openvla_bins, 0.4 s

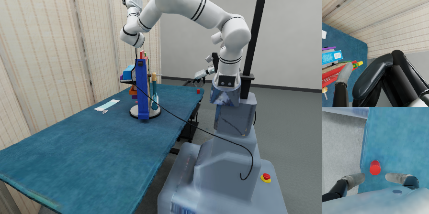R 333 -185 1459, 1 91 41, -97 -8 21, 37, tips -3 92 126, -14 123 151, -15 87 76, -34 79 72, -51 80 66. L -154 -483 866, -24 3 97, 21 -97 8, 88, tips 6 71 142, 17 149 151, 21 87 84, 37 78 73, 54 80 67. Camera 486, -1 -92 -40

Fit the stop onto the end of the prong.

128 144 135 128 128 128 108 128 128 128 128 128 128 128 128 128 128 128 128 128 128 128 128 128 128 128 128 128 217 128 128 128 128 128 128 128 128 128 128 128 128 128 128 128
